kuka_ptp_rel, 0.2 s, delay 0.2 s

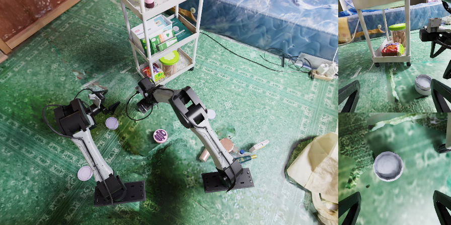R joints 33 149 108 -23 -1 -3, 479 90 104, 36 25 -90, 60 -80 2, 98. L joints 24 147 69 59 73 25, 493 280 182, 65 -75 -10, -76 -64 -12, 97. Camera -114 14 1070, 47 -3 -88, -11 -99 -2

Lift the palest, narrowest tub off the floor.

R: PTP_REL {A1 0.40, A2 1.22, A3 1.60, A4 0.47, A5 0.49, A6 0.97}
R: GRIP(98.2)
L: GRIP(98.2)
